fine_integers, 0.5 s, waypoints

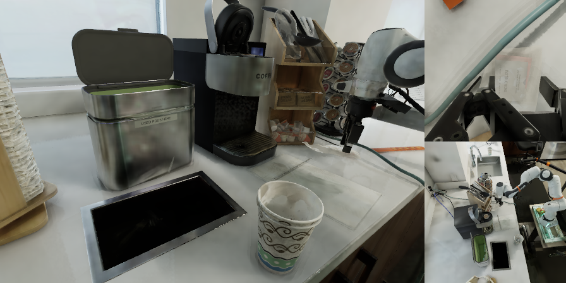R 552 -254 26, 3 2 -100, -53 85 0, 62. Camera 277 486 319, 74 -53 -41, -57 -82 5
55184,-25422,2585,-8618,29862,230,6192

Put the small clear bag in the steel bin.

56372,-25097,880,-8392,29546,321,6233
